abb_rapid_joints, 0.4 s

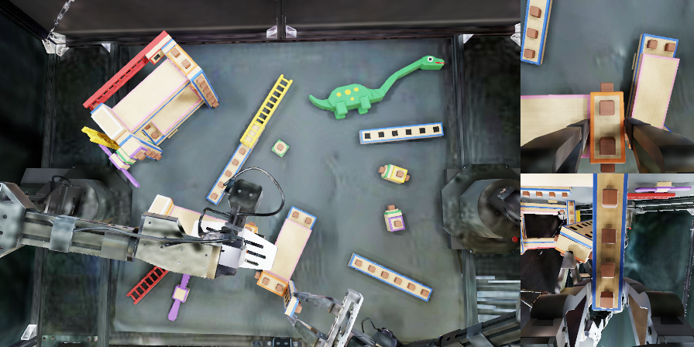R joints 47 21 24 81 -75 -44, -186 -22 170, 43 90 -9, -90 43 -1, 31. L joints -10 5 8 4 69 -86, -66 75 156, 5 -13 -99, -29 -95 11, 31. Camera -6 5 862, 10 6 -99, 0 -100 -6
T_ROB_R: MoveAbsJ [47.0,21.4,23.5,81.4,-75.3,-44.4], vmax, fine, tool0;
T_ROB_R: g_MoveTo 31.0;
T_ROB_L: MoveAbsJ [-10.4,4.9,8.5,3.8,69.4,-86.2], vmax, fine, tool0;
T_ROB_L: g_MoveTo 30.9;

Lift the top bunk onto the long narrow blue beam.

T_ROB_R: MoveAbsJ [46.9,21.7,23.8,81.2,-75.0,-44.4], vmax, fine, tool0;
T_ROB_R: g_MoveTo 0.0;
T_ROB_L: MoveAbsJ [-10.2,0.8,11.8,2.2,62.8,-67.2], vmax, fine, tool0;
T_ROB_L: g_MoveTo 0.0;
